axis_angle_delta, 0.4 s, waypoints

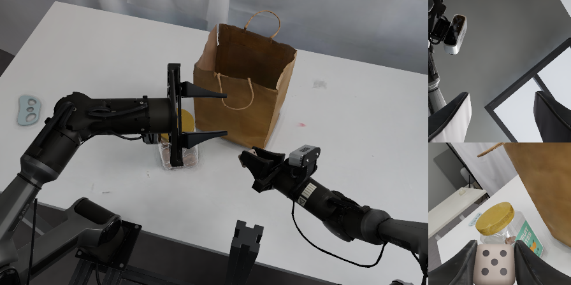R 209 20 209, 43 90 -11, 73 -42 -55, 29. L 166 85 392, 42 -89 -18, 78 25 58, 54. Camera -179 -7 909, 49 14 -86, 28 -96 1

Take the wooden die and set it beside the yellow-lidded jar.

right position: 0.6 5.2 -13.1; rotation: -0.92 -0.27 0.29 29.6; gripper: 0.0
left position: -0.2 0.0 -0.3; rotation: -0.07 0.74 -0.67 0.8; gripper: 5.5
